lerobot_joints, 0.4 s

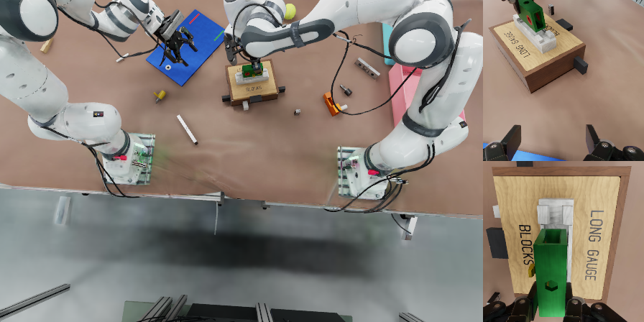R joints 25 35 38 -95 -29 105 -30, 355 -31 141, -3 -27 -96, 97 23 -9, 29. L joints 7 9 -23 -137 -51 127 135, 394 258 126, -27 -62 -73, -92 39 0, 73. Camera -246 9 1035, 22 1 -98, 6 -100 0
{"right_j1.pos": 25.3, "right_j2.pos": 34.6, "right_j3.pos": 38.5, "right_j4.pos": -94.9, "right_j5.pos": -29.2, "right_j6.pos": 105.4, "right_j7.pos": -29.6, "right_grip.pos": 34, "left_j1.pos": 7.0, "left_j2.pos": 8.9, "left_j3.pos": -23.4, "left_j4.pos": -137.3, "left_j5.pos": -50.9, "left_j6.pos": 127.5, "left_j7.pos": 134.6, "left_grip.pos": 86}

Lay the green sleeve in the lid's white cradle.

{"right_j1.pos": 25.5, "right_j2.pos": 35.6, "right_j3.pos": 38.3, "right_j4.pos": -94.7, "right_j5.pos": -29.6, "right_j6.pos": 105.9, "right_j7.pos": -29.5, "right_grip.pos": 0, "left_j1.pos": 7.0, "left_j2.pos": 8.9, "left_j3.pos": -23.4, "left_j4.pos": -137.3, "left_j5.pos": -50.9, "left_j6.pos": 127.5, "left_j7.pos": 134.6, "left_grip.pos": 87}
